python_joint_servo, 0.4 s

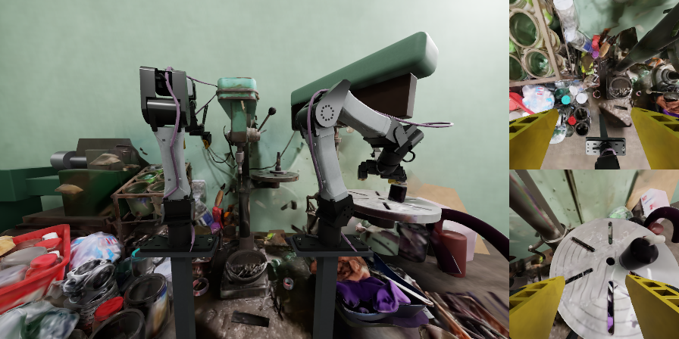R joints -75 71 49 -31 -37 -35, 175 -492 544, 70 -32 -64, -44 -90 -3, 80. L joints 13 78 98 -83 5 11, 276 272 680, 46 2 -89, 3 -100 -1, 94. Camera -416 2 655, 99 0 -12, 0 -100 0
right.servo_j([-1.312, 1.232, 0.852, -0.533, -0.639, -0.616])
right.gripper.move(0.080)
left.servo_j([0.232, 1.353, 1.703, -1.449, 0.087, 0.189])
left.gripper.move(0.094)

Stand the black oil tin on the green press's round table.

right.servo_j([-1.430, 1.405, 0.978, -0.528, -0.708, -0.723])
right.gripper.move(0.081)
